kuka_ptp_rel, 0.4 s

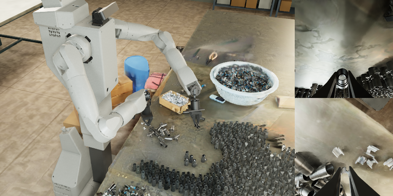R joints -47 -31 91 111 57 36 79, 357 34 31, 12 1 -99, -50 86 -5, 14. L joints 66 42 -96 -80 -124 -37 -19, 649 129 48, 23 -36 -90, 86 51 1, 19. Camera 899 -1446 1310, -29 77 -56, 94 35 0

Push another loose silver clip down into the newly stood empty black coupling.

R: PTP_REL {A1 0.33, A2 0.02, A3 0.36, A4 -0.70, A5 1.18, A6 0.20, A7 -1.00}
R: GRIP(26.4)
L: GRIP(15.5)
